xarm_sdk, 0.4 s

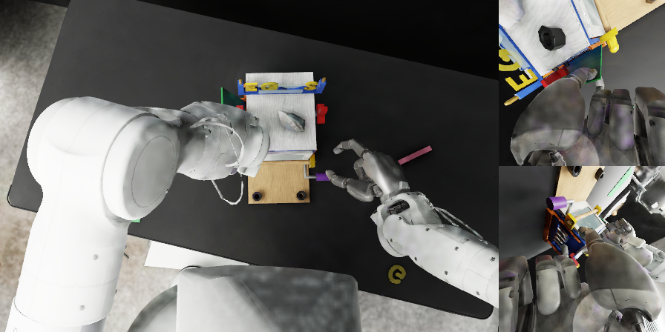R 430 -105 108, 8 72 -69, -99 14 3, 40, tips -49 -71 199, -47 -121 200, -24 -78 96, -5 -82 91, 16 -87 80. L 419 145 109, 15 -34 -93, -39 85 -37, 1, tips -38 89 190, -40 97 190, -25 77 99, -5 79 94, 14 83 85. Camera 245 48 1012, 15 4 -99, 24 -97 0
right.set_servo_cartesian([429.7, -104.6, 108.4, 177.2, 46.2, -100.2])
right.set_gripper_position(369)
right.move_thumb(-49.2, -70.8, 198.8)
right.move_index(-46.6, -120.7, 199.7)
right.move_middle(-24.2, -77.7, 96.4)
right.move_ring(-4.6, -81.8, 91.3)
right.move_little(16.1, -87.3, 80.4)
left.set_servo_cartesian([419.1, 144.6, 109.3, -158.4, -0.1, -155.5])
left.set_gripper_position(12)
left.move_thumb(-38.4, 89.1, 189.7)
left.move_index(-39.8, 97.4, 189.6)
left.move_middle(-25.4, 76.8, 99.3)
left.move_ring(-5.3, 79.3, 94.0)
left.move_little(13.6, 82.9, 84.6)

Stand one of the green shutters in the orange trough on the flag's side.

right.set_servo_cartesian([429.7, -104.7, 108.4, 177.2, 46.1, -100.2])
right.set_gripper_position(387)
right.move_thumb(-49.2, -70.9, 198.8)
right.move_index(-46.4, -120.2, 199.6)
right.move_ring(-4.6, -81.7, 91.3)
left.set_servo_cartesian([419.3, 144.2, 104.9, -158.4, -0.1, -155.5])
left.set_gripper_position(0)
left.move_thumb(-38.6, 88.9, 189.9)
left.move_index(-39.7, 97.2, 189.5)
